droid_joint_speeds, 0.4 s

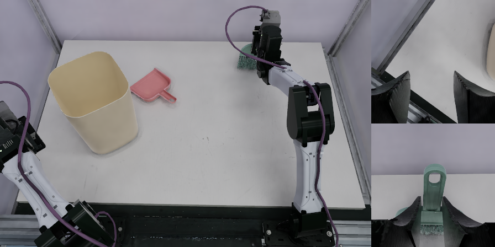R joints 9 134 101 20 11 2, 664 -233 142, 97 -4 -23, -4 -100 1, 24. L joints 46 55 48 -40 6 5, 191 482 176, 55 42 -72, 61 -79 1, 55. Camera -173 12 956, 50 2 -87, 2 -100 -1

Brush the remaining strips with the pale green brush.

[0.04, -0.61, -1.03, 0.42, 0.05, 0.02, 1.00, 0.00, 0.00, 0.00, 0.00, 0.00, 0.00, 0.43]
